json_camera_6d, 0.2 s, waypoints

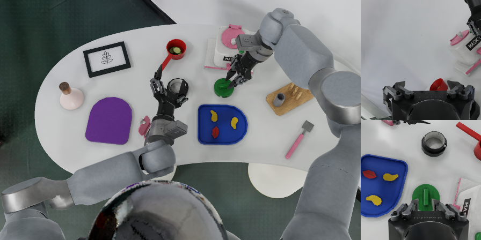R 163 -125 1245, -36 43 83, -18 -90 39, 30. L -24 -150 1156, 14 -87 48, 71 42 56, 95. Camera 1143, 0 -39 -92
{"right": {"position": [0.163, -0.125, 1.245], "rotation": [-0.915, 0.007, -0.403, -0.178, -0.905, 0.387], "gripper": 0.030}, "left": {"position": [-0.024, -0.150, 1.156], "rotation": [0.691, -0.262, -0.673, 0.709, 0.422, 0.564], "gripper": 0.095}}

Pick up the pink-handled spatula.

{"right": {"position": [0.168, -0.130, 1.230], "rotation": [-0.919, 0.057, -0.389, -0.209, -0.909, 0.361], "gripper": 0.030}, "left": {"position": [-0.025, -0.155, 1.141], "rotation": [0.777, -0.147, -0.613, 0.615, 0.390, 0.685], "gripper": 0.096}}
